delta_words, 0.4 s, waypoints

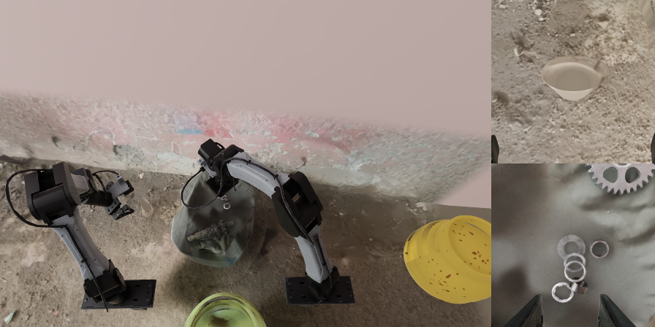R -60 907 475, -12 98 13, 72 0 70, 35. L -454 1066 494, 40 87 29, 61 -1 -79, 97. Camera 1232, 2 84 54, 100 -3 0

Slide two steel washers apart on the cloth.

R right 5 down 24 near 2 tipnear 6 tipright 6 close 1 L down 1 near 1 tipaway 0 open 1
